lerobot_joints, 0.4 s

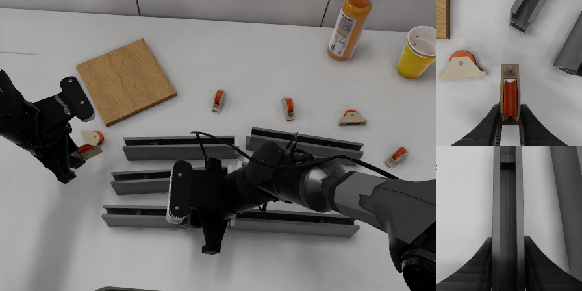R joints 43 116 -61 58 30 -100, 236 48 37, -5 57 -82, 100 8 0, 21. L joints -4 97 -51 -18 40 63, 309 245 65, 13 -21 -97, -80 -60 3, 13. Camera 25 -23 687, 47 5 -88, 10 -100 0
{"right_j1.pos": 42.7, "right_j2.pos": 116.2, "right_j3.pos": -60.7, "right_j4.pos": 58.5, "right_j5.pos": 30.2, "right_j6.pos": -99.9, "right_grip.pos": 21, "left_j1.pos": -3.6, "left_j2.pos": 96.6, "left_j3.pos": -51.4, "left_j4.pos": -17.6, "left_j5.pos": 40.2, "left_j6.pos": 62.5, "left_grip.pos": 13}

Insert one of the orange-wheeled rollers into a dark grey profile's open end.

{"right_j1.pos": 42.7, "right_j2.pos": 116.2, "right_j3.pos": -60.7, "right_j4.pos": 58.5, "right_j5.pos": 30.2, "right_j6.pos": -100.0, "right_grip.pos": 0, "left_j1.pos": -4.8, "left_j2.pos": 85.5, "left_j3.pos": -45.5, "left_j4.pos": -16.8, "left_j5.pos": 49.0, "left_j6.pos": 66.7, "left_grip.pos": 0}
